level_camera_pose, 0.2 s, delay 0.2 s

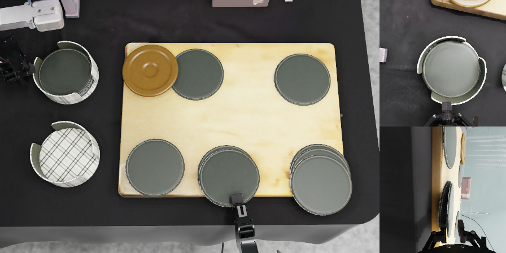R 67 828 113, -16 29 94, -5 -96 28, 19. L -316 830 366, 25 97 6, 24 0 -97, 0. Camera 873, -2 96 29, 100 2 0
R517707278484529594495404528019 L421707341525597506524500403000

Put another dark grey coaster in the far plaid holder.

R516701281484528595495404528000
